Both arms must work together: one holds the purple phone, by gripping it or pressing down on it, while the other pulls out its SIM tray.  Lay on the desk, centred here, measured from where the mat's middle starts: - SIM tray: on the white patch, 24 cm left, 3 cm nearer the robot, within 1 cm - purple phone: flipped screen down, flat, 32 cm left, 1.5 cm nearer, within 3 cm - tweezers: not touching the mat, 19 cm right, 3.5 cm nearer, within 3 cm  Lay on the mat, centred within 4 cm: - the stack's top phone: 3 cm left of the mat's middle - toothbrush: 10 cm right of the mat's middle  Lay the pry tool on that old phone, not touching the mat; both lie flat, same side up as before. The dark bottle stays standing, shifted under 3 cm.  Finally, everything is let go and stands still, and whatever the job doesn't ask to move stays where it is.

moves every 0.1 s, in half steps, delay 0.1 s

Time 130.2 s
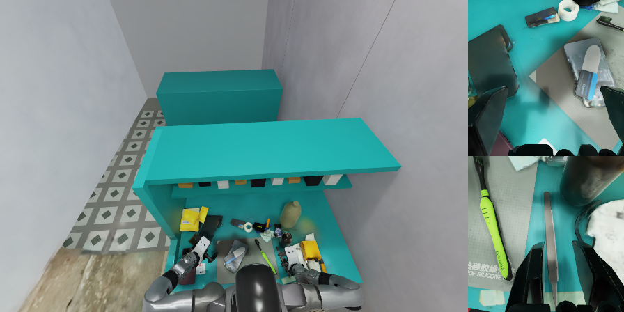C548 R565763315490583555597495524024e595694273 L469746324549567556575499434081e436686267

R478492500499500508500
R486494499
R487494499
R487494499
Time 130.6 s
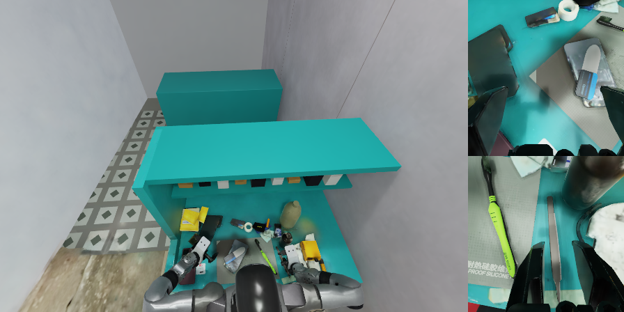C548 R563761315488583555597498524024e595692274 L469746324549567556575499434081e436686267

R492496499
R496498500
hold
hold
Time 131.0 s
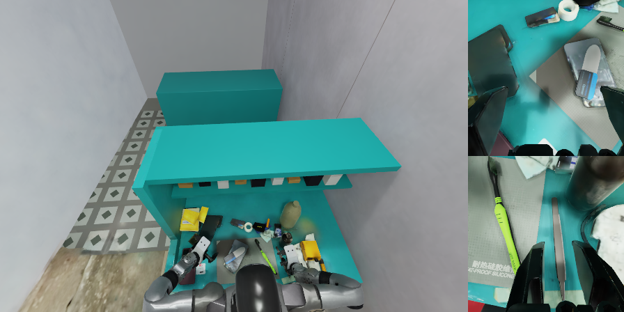C548 R562761315487582555597499524024e595692274 L469746324549567556575499434081e436686267

hold
hold
hold
hold
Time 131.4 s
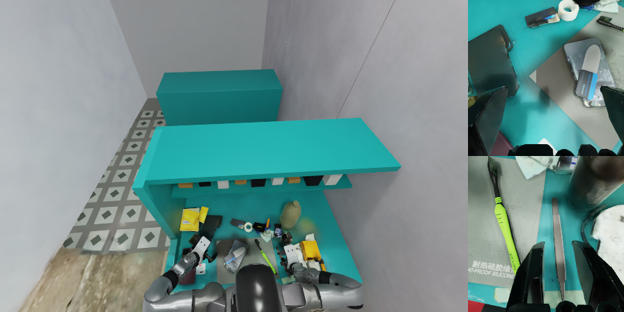C548 R562761315487582555597499524024e595692274 L469746324549567556575499434081e436686267

hold
hold
hold
hold
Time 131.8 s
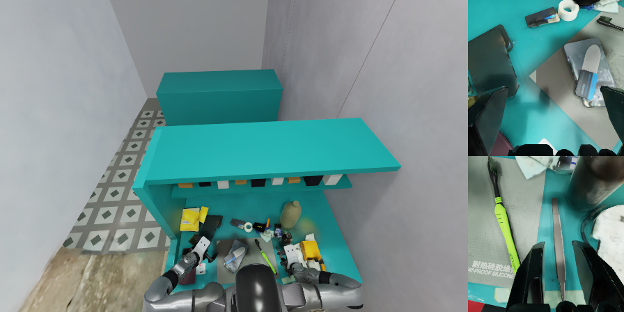C548 R562761315487582555597499524024e595692274 L469746324549567556575499434081e436686267

hold
hold
hold
hold
